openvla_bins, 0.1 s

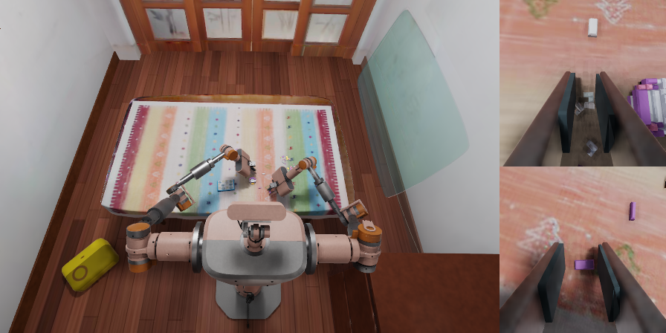R 119 144 1520, -51 52 68, -31 -85 42, 24. L 23 29 1579, 53 41 74, 3 87 -50, 14. Camera 1425, 2 -47 -88

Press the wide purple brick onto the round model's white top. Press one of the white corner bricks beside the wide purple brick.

128 129 129 126 129 128 74 128 129 128 130 128 126 46
